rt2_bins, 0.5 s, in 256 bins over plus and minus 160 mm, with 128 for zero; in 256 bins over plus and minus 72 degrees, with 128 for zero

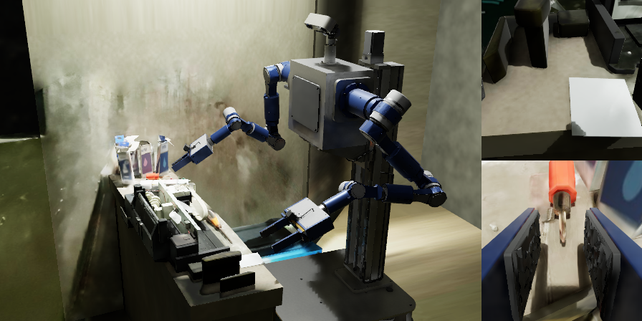R 487 -365 56, 79 -21 -58, -25 -97 1, 24. L 383 396 83, 92 0 -38, -1 -100 -3, 86. Camera 940 1678 841, -32 -88 -34, -94 34 0

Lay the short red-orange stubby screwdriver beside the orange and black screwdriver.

0 149 123 105 128 129 130 189 128 128 128 128 128 128 0
